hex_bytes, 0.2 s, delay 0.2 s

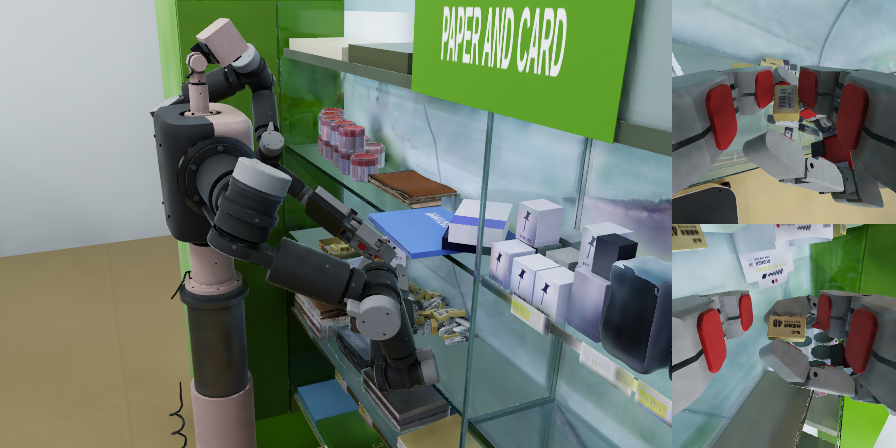R 119 654 1451, 6 -14 99, -98 -18 4, 72. L 139 630 1448, 79 55 -28, 11 -58 -81, 25. Camera 744, 0 34 94, 100 0 0

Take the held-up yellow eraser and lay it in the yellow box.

7B08037CB7FD7FC7F645A81E7D17C18038087FAC46
